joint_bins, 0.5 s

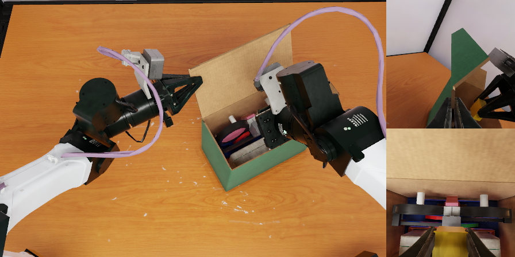R joints 29 76 65 -43 0 1, 306 -136 187, 51 28 -81, 47 -88 0, 26. L joints -29 89 45 45 33 -28, 348 1 247, 47 -88 0, -78 -41 46, 2. Camera -7 -6 850, 40 2 -92, 0 -100 -2

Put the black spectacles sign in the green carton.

128 129 113 144 128 130 0 128 128 128 128 128 128 0
